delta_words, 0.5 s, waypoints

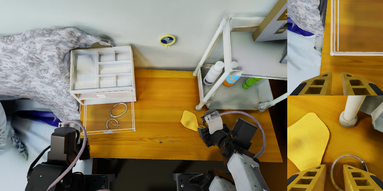R 247 763 154, -25 77 59, 91 -2 41, 22. L -234 715 87, -5 88 47, 100 1 10, 12. Camera 776, 0 94 35, 100 0 0

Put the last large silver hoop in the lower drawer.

R open 1 L down 16 away 4 tipnear 2 cw 1 tipright 1 close 1
